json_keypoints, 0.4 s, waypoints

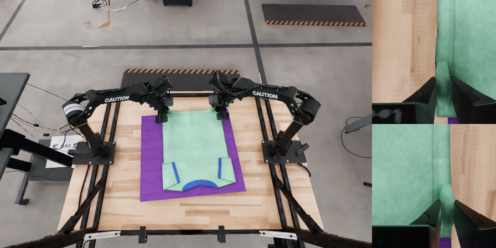R 216 -145 110, 10 32 -94, 99 6 13, 11. L 206 111 107, 11 -39 -92, -99 -5 -10, 12. Camera -253 8 928, 42 0 -91, -1 -100 -1
{"right": {"points": [203.7, -182.9, 223.1, 200.4, -145.9, 107.9, 231.1, -143.9, 111.8]}, "left": {"points": [192.0, 157.3, 216.7, 189.9, 110.2, 105.2, 221.3, 111.8, 108.5]}}

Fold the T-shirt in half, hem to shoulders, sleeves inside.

{"right": {"points": [196.1, -182.8, 248.9, 198.3, -146.2, 134.2, 218.1, -144.8, 136.8]}, "left": {"points": [181.4, 156.2, 243.1, 186.1, 110.0, 132.0, 205.9, 110.9, 134.3]}}
